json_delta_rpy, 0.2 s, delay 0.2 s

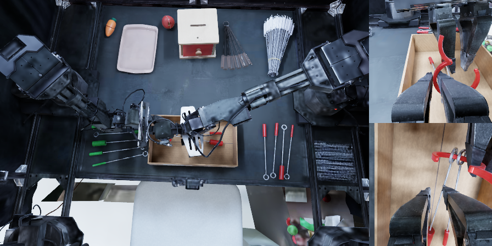R -177 34 85, -6 28 -96, 98 19 -1, 13. L -140 75 94, 0 -100 -10, -100 0 1, 5. Camera -312 20 831, 25 2 -97, 4 -100 -1

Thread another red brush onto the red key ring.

{"right": {"position": {"x": -0.4, "y": -6.8, "z": 7.3}, "rotation": {"roll": 0.1, "pitch": 0.1, "yaw": 0.0}, "grip": 0.21}, "left": {"grip": 0.00}}
